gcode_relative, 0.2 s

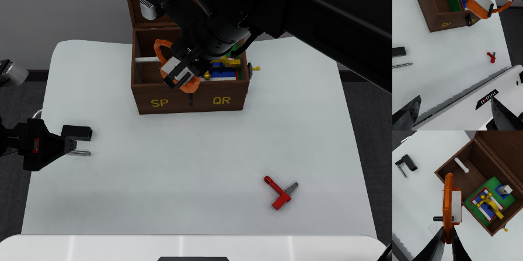R 339 -5 252, 31 32 -90, 75 -66 3, 9. L 202 201 250, 27 -58 -77, -32 -81 49, 87. Camera 5 2 691, 43 -2 -90, -5 -100 0

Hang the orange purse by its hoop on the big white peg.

T1 G91 G1 X14.2 Y5.8 Z-1.4 A0.7 B-0.1 C-8.1 S0.0
T2 G91 G1 X1.7 Y9.9 Z2.1 A3.4 B-7.4 C-1.7 S87.8
